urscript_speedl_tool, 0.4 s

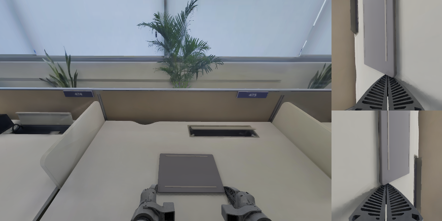R 290 657 345, -3 58 81, 1 -81 58, 0. L -51 657 356, 7 59 81, -2 81 -59, 0. Base. Camera 670, 0 53 85, 100 0 0

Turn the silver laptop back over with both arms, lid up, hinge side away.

speedl(in_tool([0.004, 0.001, -0.002, -0.02, 0.03, -0.02]), a=5) # right
rq_move(255) # right
speedl(in_tool([0.008, 0.003, -0.005, 0.00, 0.01, 0.00]), a=5) # left
rq_move(255) # left
set_base([0.000, 0.000, 0.000])
